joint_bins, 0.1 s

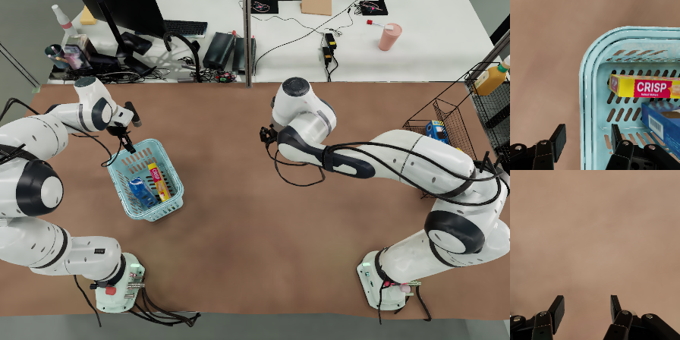R joints 25 -3 23 -113 1 117 65, 377 -97 339, 6 8 -100, -29 -95 -9, 56. L joints 1 -1 -3 -132 -4 125 61, 478 508 187, -11 -6 -99, -85 -51 13, 56. Camera -157 -12 1258, 44 -1 -90, -1 -100 0

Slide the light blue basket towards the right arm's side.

128 128 128 128 128 128 128 159 128 129 128 127 128 130 128 159
